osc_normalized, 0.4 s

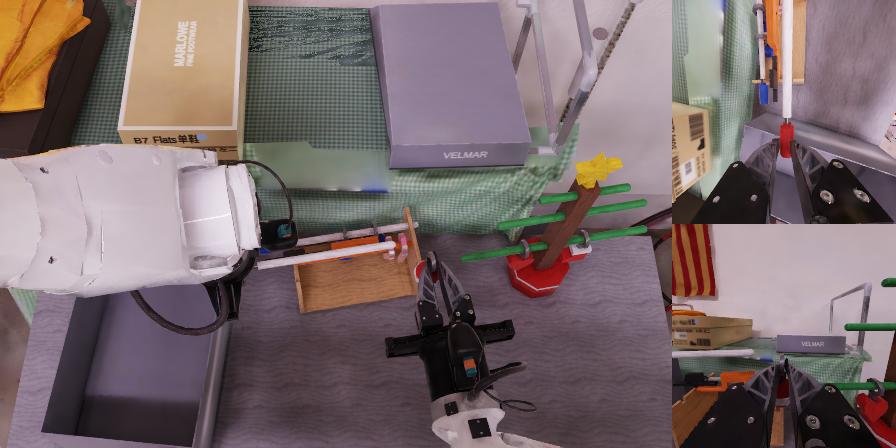R 372 -109 44, 99 17 -1, 17 -99 0, 9. L 364 134 63, 21 3 -98, -96 -17 -21, 16. Camera 24 3 876, 44 0 -90, 1 -100 0

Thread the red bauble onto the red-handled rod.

[0.080, 0.074, 0.001, 0.000, 0.000, 0.000, 1.00, 0.000, 0.000, 0.000, 0.000, 0.000, 0.000, 1.00]
